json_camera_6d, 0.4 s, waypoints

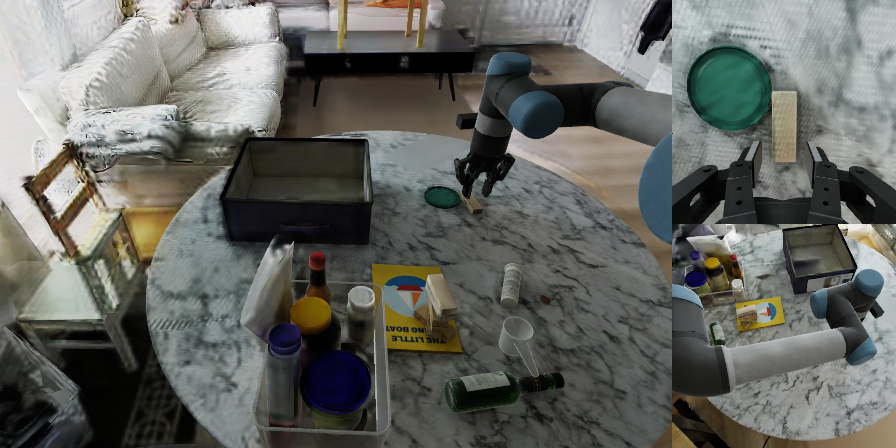R 326 -79 994, -1 77 63, 98 -12 15, 38. Camera 613, 0 -78 -63
{"arm": {"position": [0.326, -0.079, 0.994], "rotation": [-0.193, -0.624, 0.757, 0.981, -0.118, 0.154], "gripper": 0.038}}

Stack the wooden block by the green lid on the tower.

{"arm": {"position": [0.327, -0.054, 1.010], "rotation": [-0.195, -0.618, 0.761, 0.981, -0.118, 0.155], "gripper": 0.038}}
